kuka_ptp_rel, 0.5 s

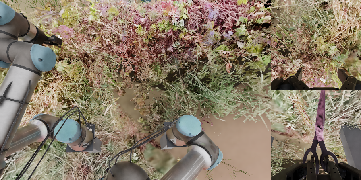R joints 210 -29 92 -108 -132 -209, -202 127 486, 85 -11 -52, 17 98 7, 27. L joints 73 -125 111 -102 -81 -15, 378 378 1091, 47 2 -88, -2 100 2, 88. Camera -190 -21 1624, 49 -3 -87, -5 -100 1

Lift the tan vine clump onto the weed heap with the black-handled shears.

R: PTP_REL {A1 0.13, A2 0.11, A3 -0.31, A4 0.58, A5 -0.27, A6 -0.39}
R: GRIP(0.2)
L: GRIP(87.6)
